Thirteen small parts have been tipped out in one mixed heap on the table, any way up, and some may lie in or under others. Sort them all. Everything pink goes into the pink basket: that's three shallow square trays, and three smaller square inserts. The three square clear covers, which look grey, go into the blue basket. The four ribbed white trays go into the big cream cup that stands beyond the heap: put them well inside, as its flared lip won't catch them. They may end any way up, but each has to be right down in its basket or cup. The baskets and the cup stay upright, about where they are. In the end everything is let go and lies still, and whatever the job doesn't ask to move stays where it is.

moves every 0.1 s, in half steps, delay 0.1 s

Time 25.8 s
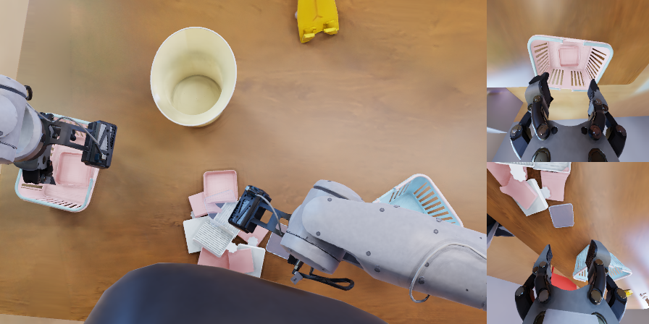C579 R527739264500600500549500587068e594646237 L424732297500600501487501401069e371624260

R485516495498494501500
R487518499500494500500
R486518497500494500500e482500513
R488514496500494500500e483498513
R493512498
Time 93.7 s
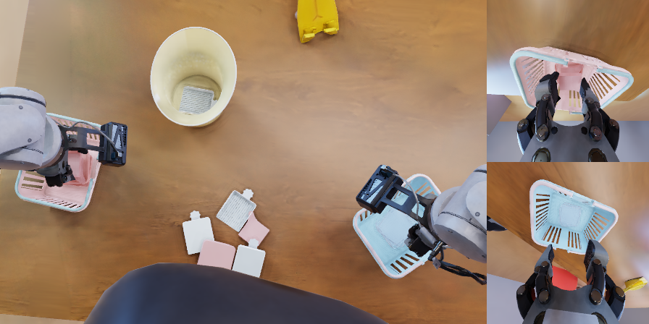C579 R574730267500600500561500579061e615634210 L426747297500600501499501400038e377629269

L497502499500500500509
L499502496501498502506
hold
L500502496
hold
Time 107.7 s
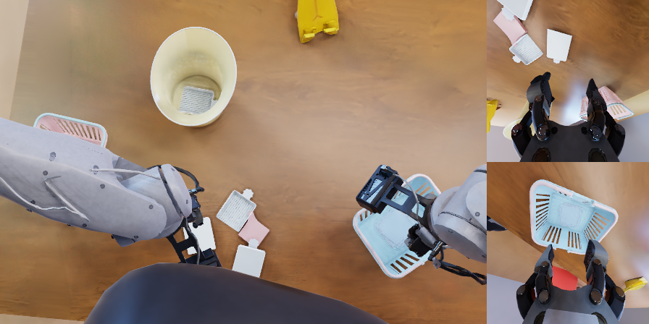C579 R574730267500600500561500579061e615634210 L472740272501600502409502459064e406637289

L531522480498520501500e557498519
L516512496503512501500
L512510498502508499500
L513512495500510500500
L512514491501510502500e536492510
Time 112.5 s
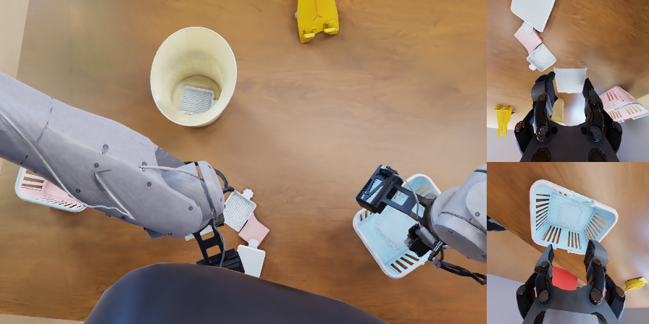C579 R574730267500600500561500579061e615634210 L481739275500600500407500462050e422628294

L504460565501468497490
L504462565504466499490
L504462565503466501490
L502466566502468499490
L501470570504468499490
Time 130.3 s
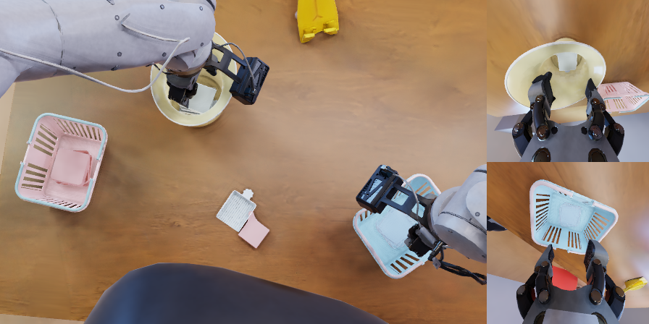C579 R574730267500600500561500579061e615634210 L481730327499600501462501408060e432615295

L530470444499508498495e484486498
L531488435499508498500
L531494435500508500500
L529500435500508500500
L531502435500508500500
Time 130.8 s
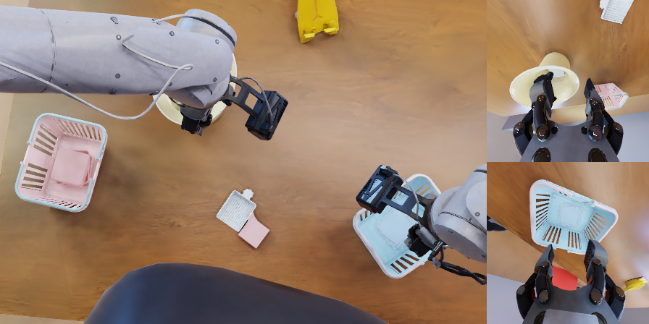C579 R574730267500600500561500579061e615634210 L488725312500600502457501410055e431611294

L528506434498508501500
L529510435499508498500e510518503
L527518436499508498500e510528505
L527522432497508499500
L527526436498508501500
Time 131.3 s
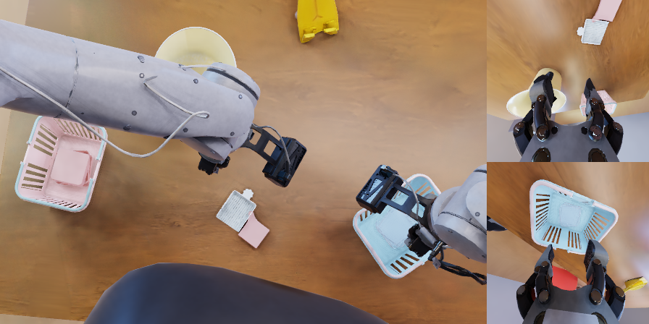C579 R574730267500600500561500579061e615634210 L495728297500600502451502413055e435614294

L526528439498508501500
L524532439498508501500
L523536442500508500500
L523538442500508500500e527546498
L521538443498508501500e525550497
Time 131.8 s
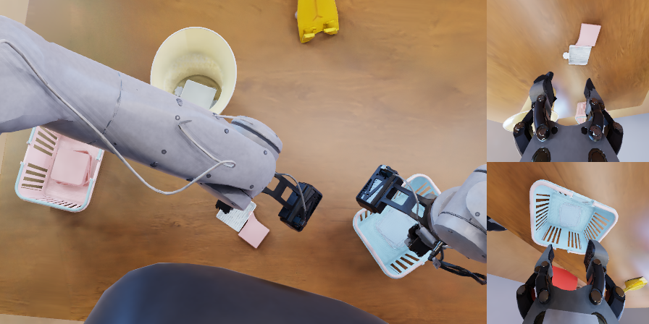C579 R574730267500600500561500579061e615634210 L501736283500600502446502416055e443620294

L514522463
L513518472498504501500
L515522471500504500500
L516522464
L507514480500502500500
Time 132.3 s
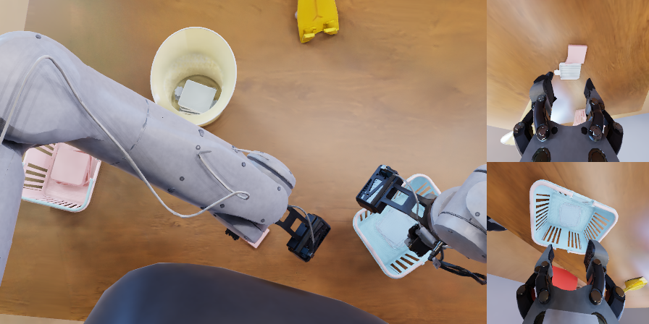C579 R574730267500600500561500579061e615634210 L505743273500600501442501418055e448628293

L505512485
L506512487500502500500
L504512483
L504510488500502500500
L504508488
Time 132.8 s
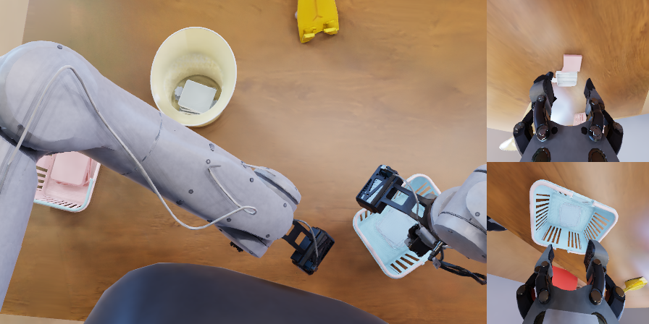C579 R574730267500600500561500579061e615634210 L507746269500600501441501419055e451631292

L505508490500502500500
L505508490
L505508490
L502504495
hold
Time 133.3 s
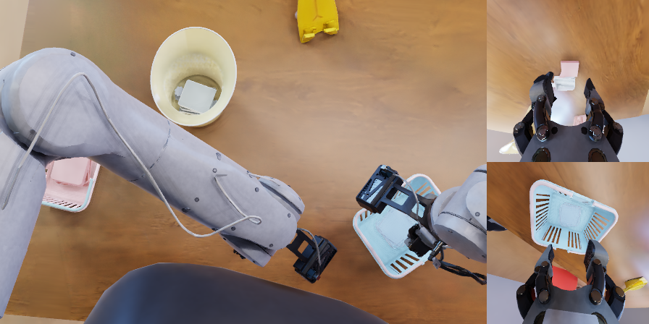C579 R574730267500600500561500579061e615634210 L508748267500600501440501420055e453633291

hold
hold
L498518501
L498538501
L497546497
L499546498
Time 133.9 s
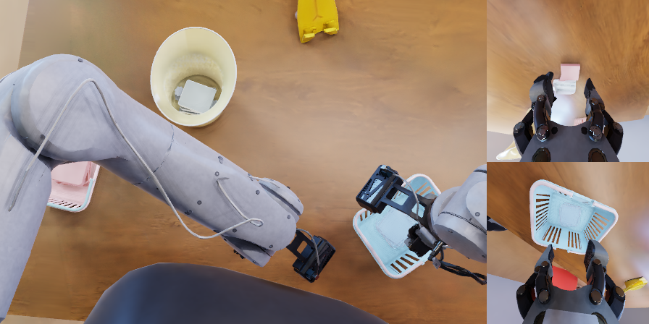C579 R574730267500600500561500579061e615634210 L508752267500600501440501420055e454635291

L499536498
L499526496
L499516496
L499512498
L499508498500502500466
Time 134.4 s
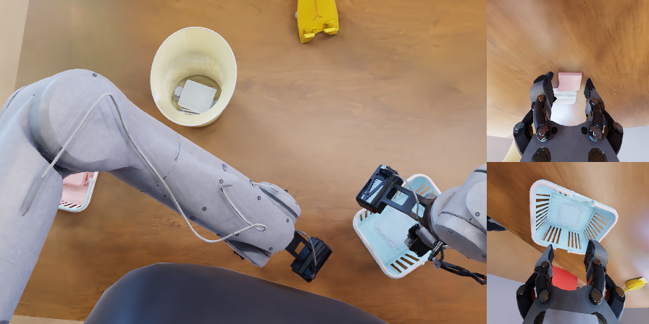C579 R574730267500600500561500579061e615634210 L508759267500600501440501420055e456640289

L501502497500502500466
L501500497500502500478
L499500498500500500483e494508500
L499498498498500501483e492506501
L501498497498500501483
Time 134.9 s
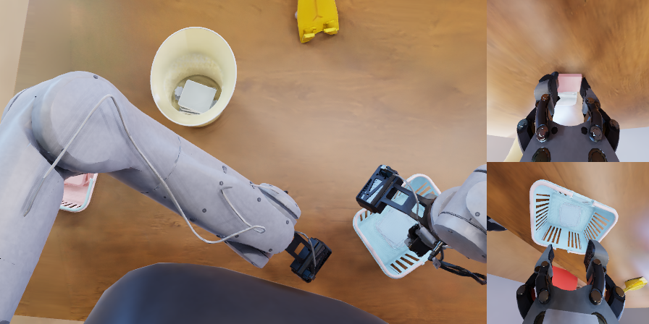C579 R574730267500600500561500579061e615634210 L508760267500600502439502421039e456641289

L502484499
L503468501
L503442501
L501422504
L503438503
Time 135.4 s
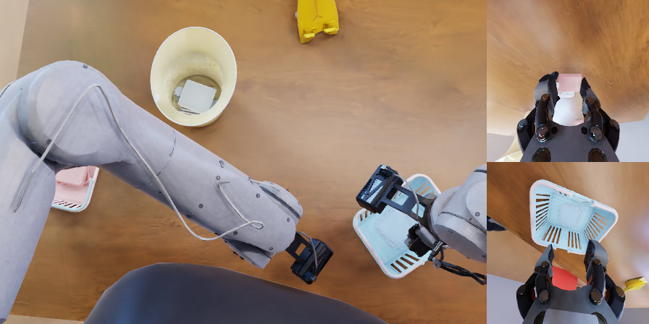C579 R574730267500600500561500579061e615634210 L507752266499600501439500420039e454637290

L504462505e479488508
L501482502e484502504
L501494497
hold
hold
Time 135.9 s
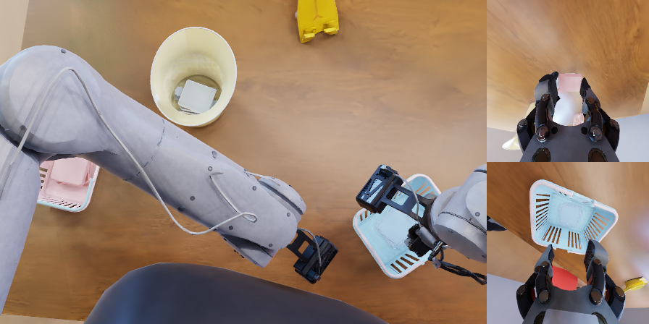C579 R574730267500600500561500579061e615634210 L508745267500600502440501420039e451633292

hold
hold
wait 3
L478490509500496500490
L453482518500494500490
L440478527500492500490
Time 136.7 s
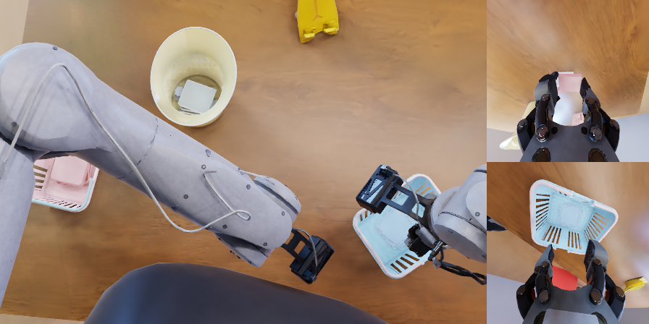C579 R574730267500600500561500579061e615634210 L505744267500600501440501420039e448632293

L437478526500490500490
L437478526502490499490
L439478526502492499490e427484505
L437478526500490500490e423486502
L438478524500490500490
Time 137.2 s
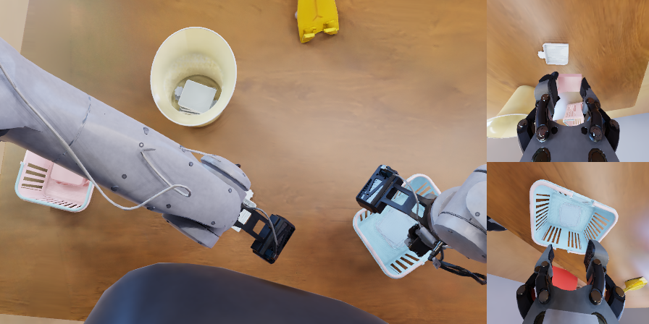C579 R574730267500600500561500579061e615634210 L489739273500600501447501415039e431626295

L437478526500492500490
L437480524500492500490
L435482527501490502490
L435484525501490502490
L435486527502490499490e420494475
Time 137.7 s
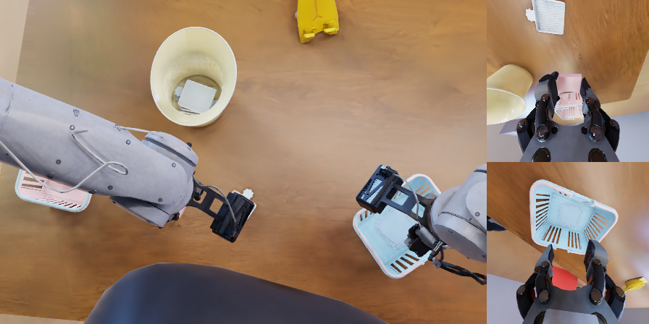C579 R574730267500600500561500579061e615634210 L473734279500600501453501411039e413621292

L435488525500490500490e418498469
L436490522500490500490
L437492524500490500490
L434494523500490500490
L433496526500490500490
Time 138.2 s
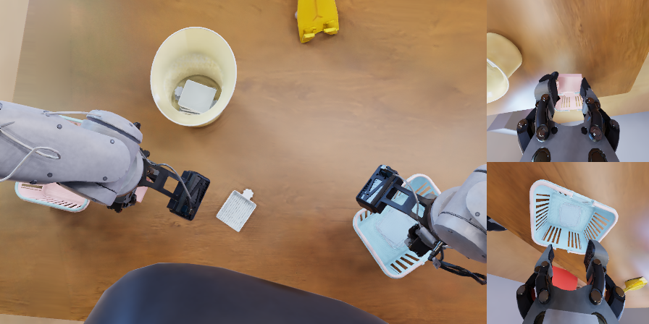C579 R574730267500600500561500579061e615634210 L456731285500600501460501408039e395619285

L435498525500490500490
L433498528500488500490
L433500528500488500490e441510448
L433500528502490499490e445514446
L435508527502488499490
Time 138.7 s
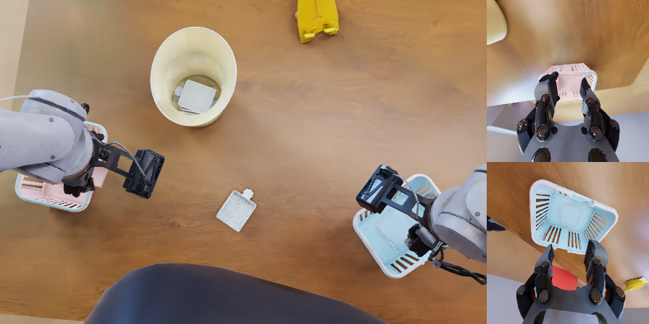C579 R574730267500600500561500579061e615634210 L439730291500600501467501405039e381618274

L439514526500488500490
L461512515500494500490
L474522510
L478530509500498500490
L472534506
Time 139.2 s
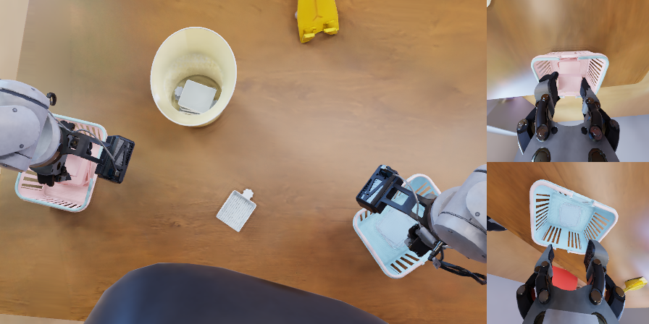C579 R574730267500600500561500579061e615634210 L429734296500600502472502404039e375620267

L482524505
L490520502
L494520502
L494520502
L496518500
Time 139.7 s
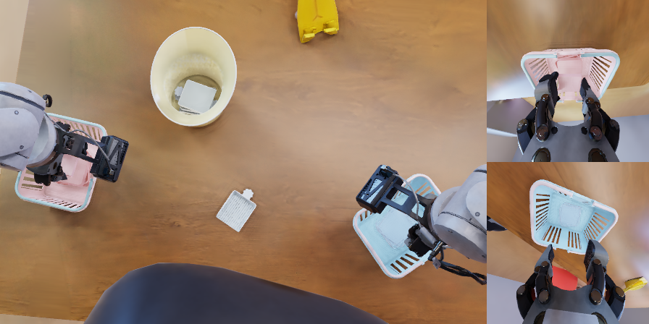C579 R574730267500600500561500579061e615634210 L426740297500600501473501404039e377621269

L496516501
L496516500
L496516501
L497512499
L498506501500498500514e497508497
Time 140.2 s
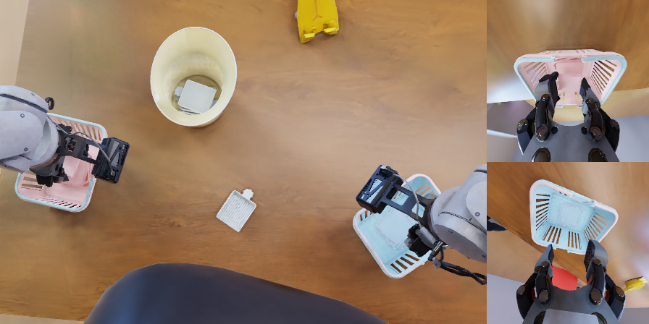C579 R574730267500600500561500579061e615634210 L426743297500600501473501404039e378622271

L498502501500498500509e496508495
L497500503500500500506
hold
hold
hold
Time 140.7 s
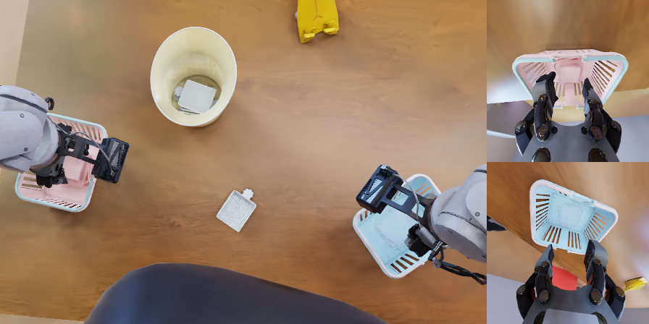C579 R574730267500600500561500579061e615634210 L425744297500600501473501404048e378623270

hold
L502480499
L506462498
L530452495500494500500
L550450491502490499500
L566468488501484497522
L571486484499478498522
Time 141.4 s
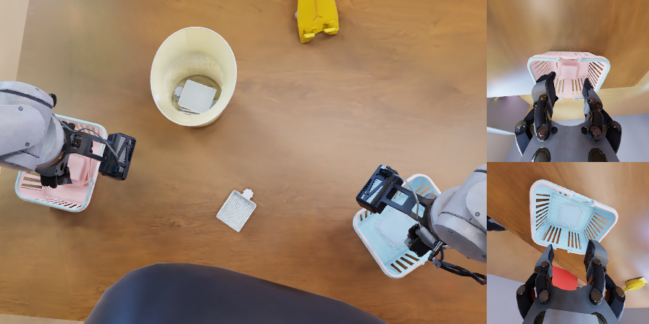C579 R574730267500600500561500579061e615634210 L431735295499600501480501402052e377622270

L572496481500476500514
L571500479500476500500e535520536
L571502477497476499500e536524533
L572504475497474499500
L569506478500474500500
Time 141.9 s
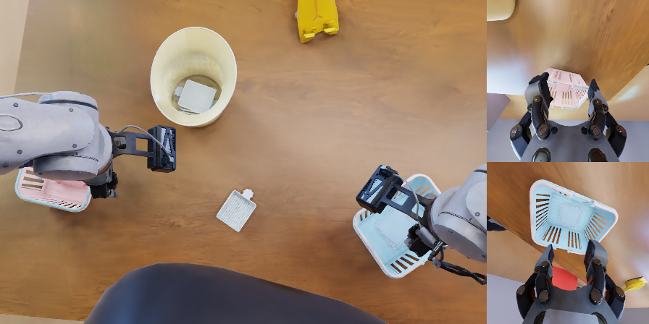C579 R574730267500600500561500579061e615634210 L449734291499600501506501400069e387624279

L569508480499474498500
L569510480497476499500
L569512480498476501500
L569514480500474500500e548544520
L569516478499474498500e546548514
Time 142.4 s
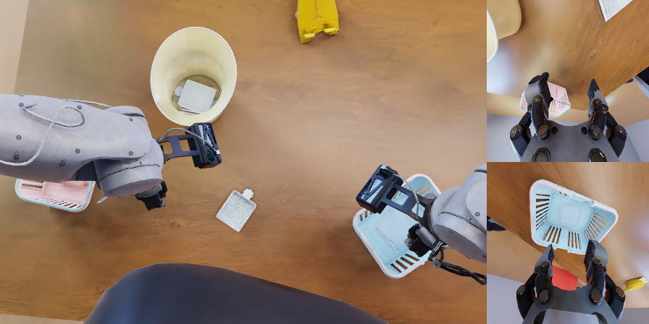C579 R574730267500600500561500579061e615634210 L466736287499600501531501405069e400631287

L568520476497474497500
L569520480497474499500
L568522481500472500500
L568524481499474498500
L541514484497486499500
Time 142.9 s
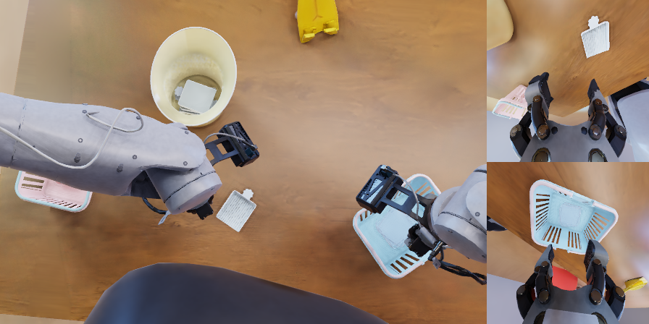C579 R574730267500600500561500579061e615634210 L483741282499600501555501416069e413641290

L536512488497488499500
L539514489500482500500e528538494
L542514486500484500500e529540491
L525510486497490499500
L521506492499492498500
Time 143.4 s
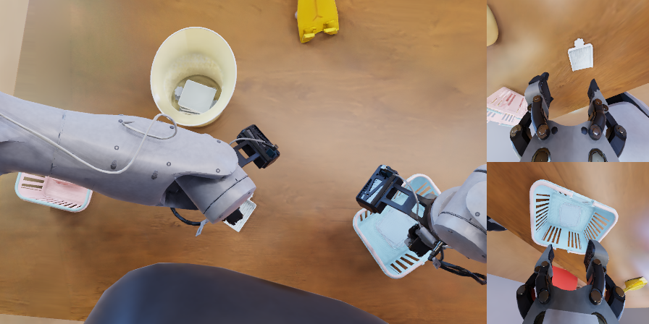C579 R574730267500600500561500579061e615634210 L492745279499600500565501424069e420649289

L521508494500490500500
L522506491499492498500
L519506493499494498500
L515506494498494501500
L515504494498494501500
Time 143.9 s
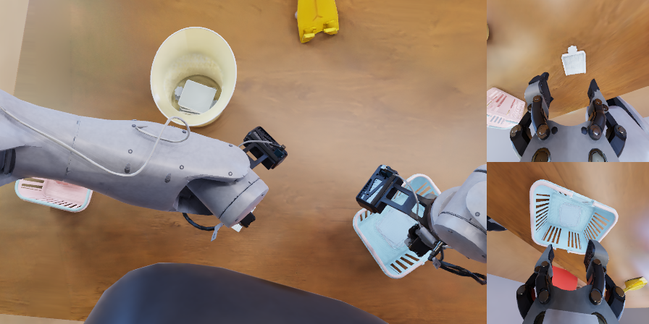C579 R574730267500600500561500579061e615634210 L497747278499600500571500429070e424652288

L516504496500494500500
L515504494499494498500
L509502495
L504500499
hold
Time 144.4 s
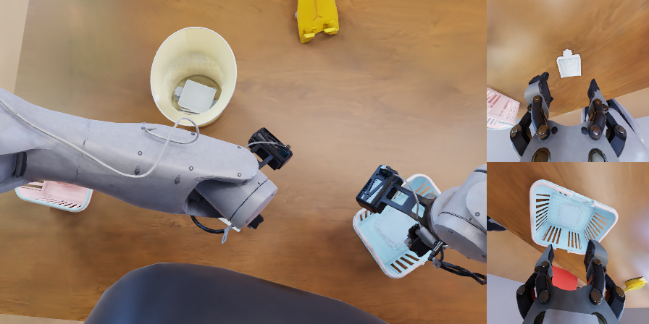C579 R574730267500600500561500579061e615634210 L499747277500600500573500432070e426655288

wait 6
L499520498
L499538498501500502500
L499546496
L499546496
L497538499
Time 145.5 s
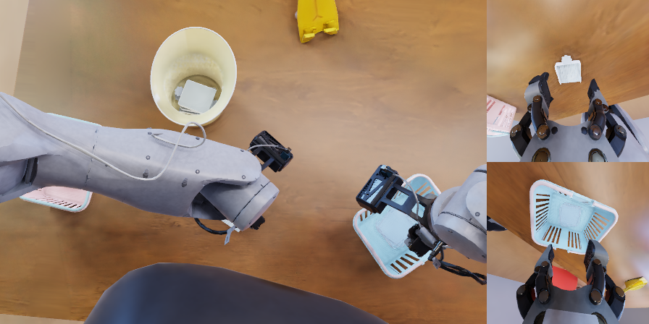C579 R574730267500600500561500579061e615634210 L500754277499600500574500432070e428658286

L497528499
L499518498
L497514499
L497508499501502502460
L498504501503502501460
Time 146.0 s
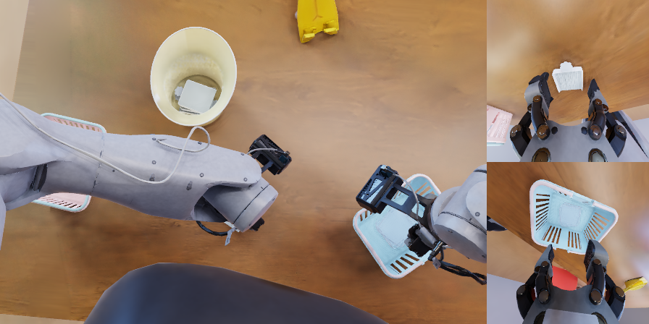C579 R574730267500600500561500579061e615634210 L500759277499600500574501432063e429661284

L500500500502500499473e496508495
L498500501500500500480e494508496
L497500499498500501480
L500498500500500500480
L499484503
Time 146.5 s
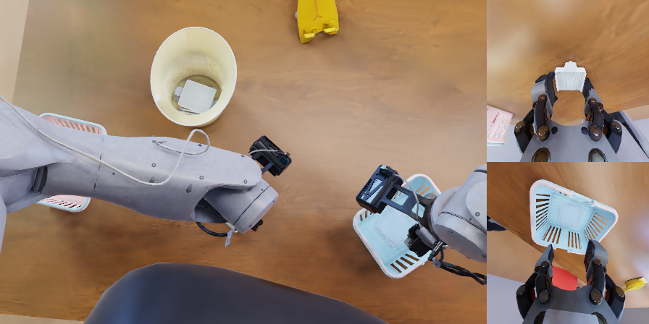C579 R574730267500600500561500579061e615634210 L500760277499600500573501432050e429661284

L500470500
L501442502
L503422501
L504438505
L504462505
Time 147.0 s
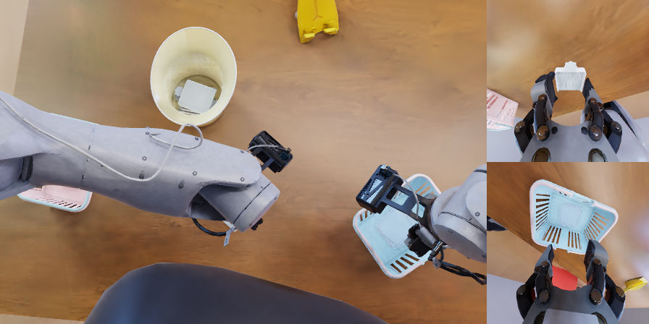C579 R574730267500600500561500579061e615634210 L499748277498600500573501432050e427656287

L501484502e493502498
L503492501e494508496
hold
hold
hold
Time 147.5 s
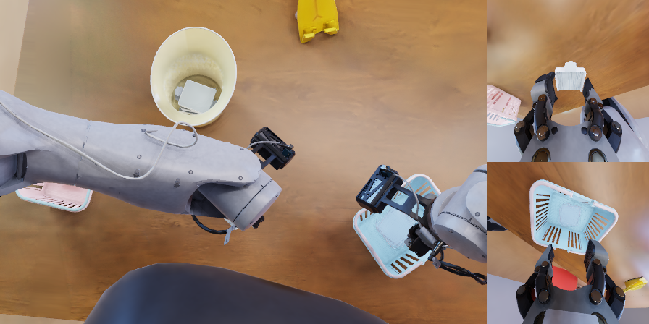C579 R574730267500600500561500579061e615634210 L500745277499600500573501432050e426654288

hold
L492482518500516500490
L486466535500530500490
L482456554502534499490
L482454554503538501490
L481452557503538501490
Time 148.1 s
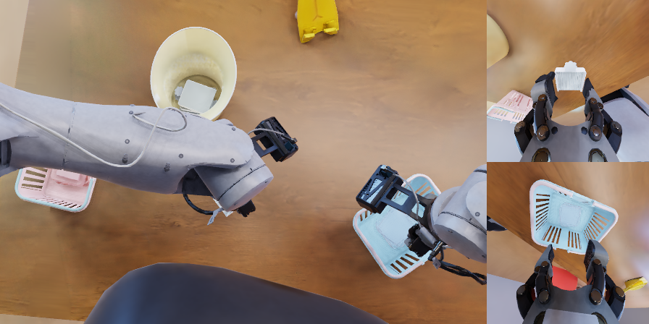C579 R574730267500600500561500579061e615634210 L497738284499600499557500418050e423648290

L482452554502536499490
L481454557502536499490
L480456555503536501490
L478460560504536500490
L479464562503536501490
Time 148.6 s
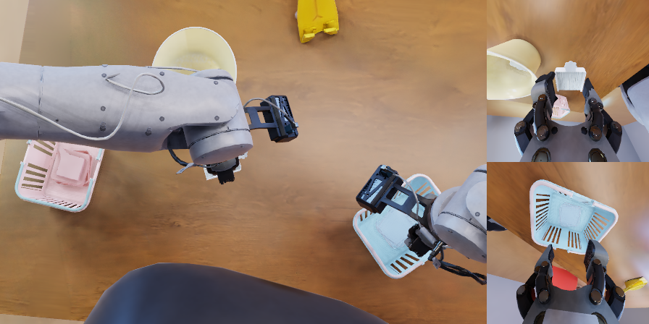C579 R574730267500600500561500579061e615634210 L493727296499600500524500403050e419637293

L476472565503534501490
L477476569502536499490
L475484569503536501490e497468503
L474490572503534501490e501472502
L473498570503536501490
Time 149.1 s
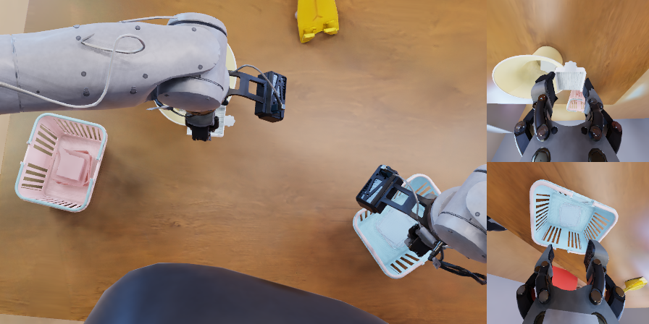C579 R574730267500600500561500579061e615634210 L487721312500600501488501401050e416630293

L475504569503534501490
L476522561501528502490
L478536555500524500490
L484556536498512501490
L488564524
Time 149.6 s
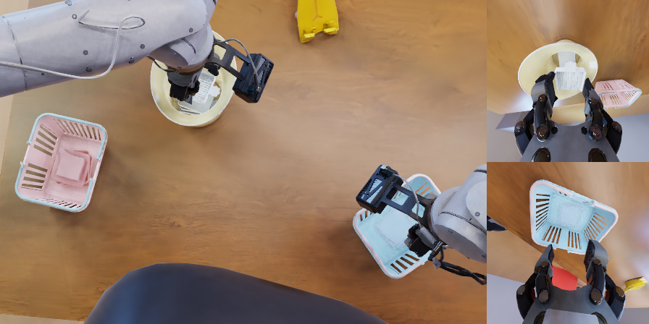C579 R574730267500600500561500579061e615634210 L482726328501600502462502408050e418631293

L494542507
L494538500
L498540501
L499542496
L499530498
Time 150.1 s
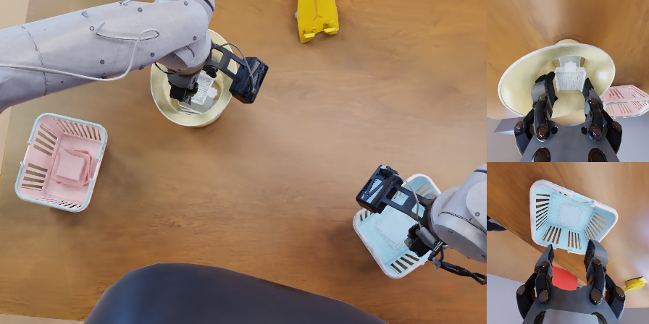C579 R574730267500600500561500579061e615634210 L481737330500600501461501408050e422637293

L498524501
L498522501
L497520499
L499518498e511496502
L498516501e514494503
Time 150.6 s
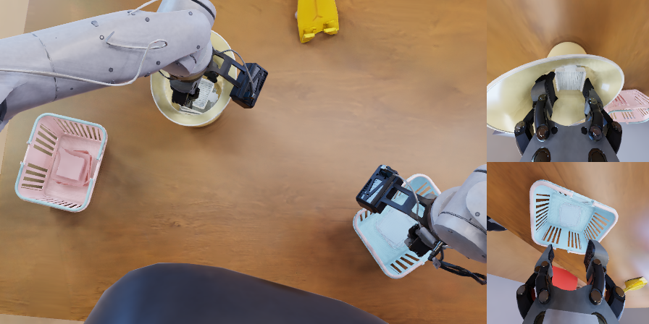C579 R574730267500600500561500579061e615634210 L481743329500600501462501408050e424640293

L497514503
L498514505
L498510501
L498506501501500502514
L498502501501500502509
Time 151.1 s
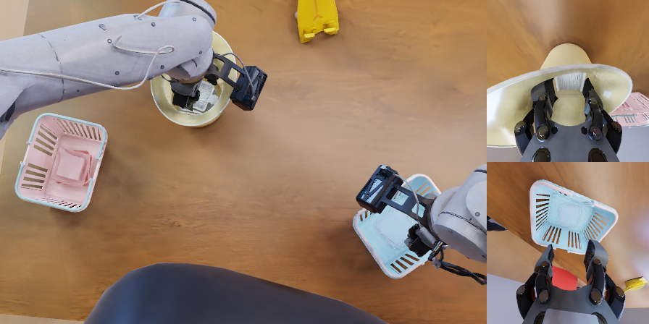C579 R574730267500600500561500579061e615634210 L481745330500600501462501408051e426640293

L498500501500500500506
Le503490503
Le505490502
hold
hold
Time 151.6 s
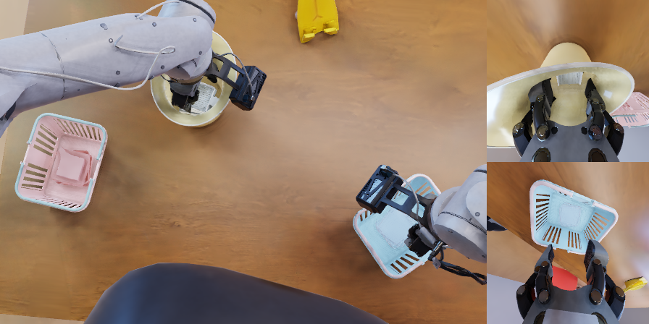C579 R574730267500600500561500579061e615634210 L480746330500600501462501408059e426639293

hold
hold
hold
hold
hold
hold
